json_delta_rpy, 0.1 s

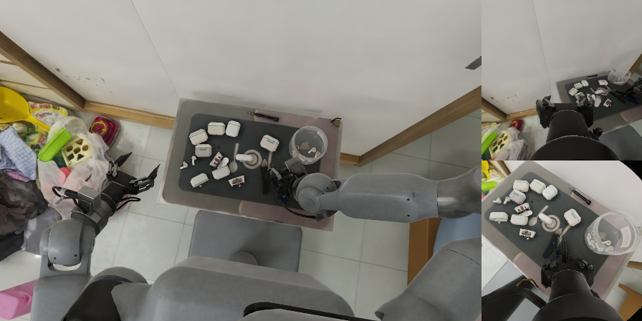R 323 -84 16, 19 17 -97, 64 -77 0, 22. L 294 336 189, 78 -19 -60, -24 -97 -1, 88. Camera 158 34 1023, 21 4 -98, 16 -99 0

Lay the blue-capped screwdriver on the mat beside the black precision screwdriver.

{"right": {"position": {"x": -0.2, "y": 0.0, "z": -0.5}}}
